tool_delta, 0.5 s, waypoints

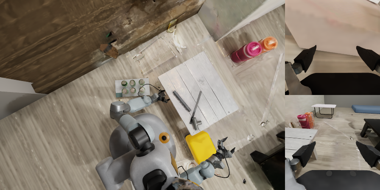R 674 1103 -311, 78 30 55, 58 -2 -81, 92. L 263 1459 72, 79 57 23, 43 -24 -87, 92. Camera 1501, 0 100 5, 100 0 0

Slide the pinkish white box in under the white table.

L538502549503516498500
